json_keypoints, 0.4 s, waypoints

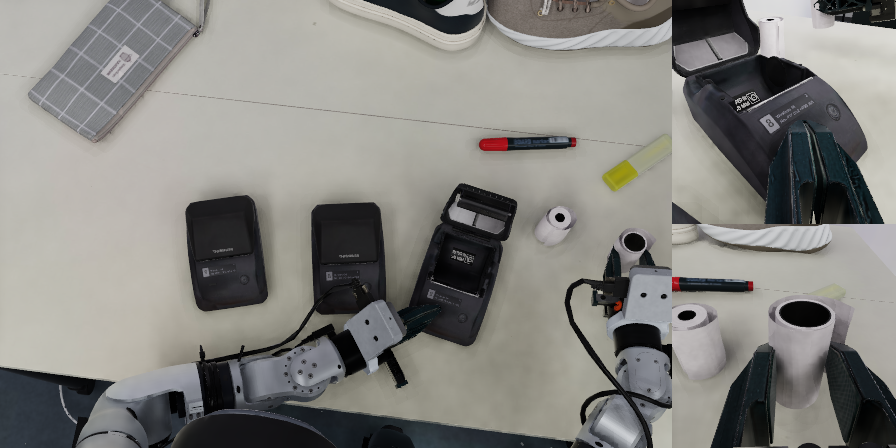R 356 -351 71, 97 1 -24, 4 -99 12, 26. L 260 -130 41, 57 -81 -13, -82 -58 0, 0. Camera 55 -44 915, 32 5 -95, 14 -99 0
{"right": {"points": [239.5, -351.8, 100.3, 355.0, -328.1, 68.5, 356.8, -373.5, 74.1]}, "left": {"points": [191.2, -32.7, 56.6, 251.6, -135.7, 40.8, 267.9, -124.2, 40.9]}}

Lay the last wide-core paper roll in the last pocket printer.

{"right": {"points": [237.3, -313.4, 161.2, 334.2, -286.9, 94.8, 341.4, -304.3, 101.5]}, "left": {"points": [190.4, -31.4, 51.8, 249.6, -134.4, 32.4, 266.1, -123.1, 32.4]}}
